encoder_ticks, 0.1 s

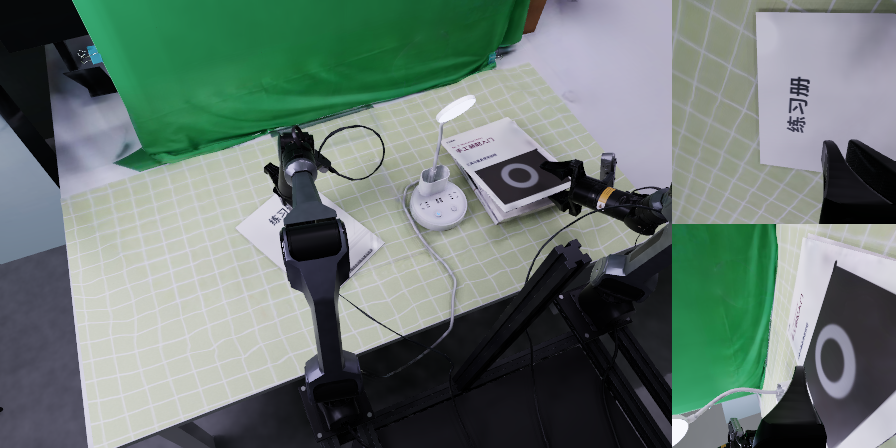R joints -44 85 -11 -76 -60 110, 278 -313 105, 85 34 -40, -36 -17 -92, 65. L joints -9 113 -88 8 64 47, 411 257 96, 12 9 -99, -85 -50 -15, 13. Camera -208 366 1040, 49 -17 -86, -33 -94 0
1545,3021,1922,1186,1365,3303,65,1942,3331,1052,2139,2773,2586,13

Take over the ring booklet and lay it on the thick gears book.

1569,3038,1944,1228,1396,3254,76,1942,3331,1052,2139,2773,2586,12
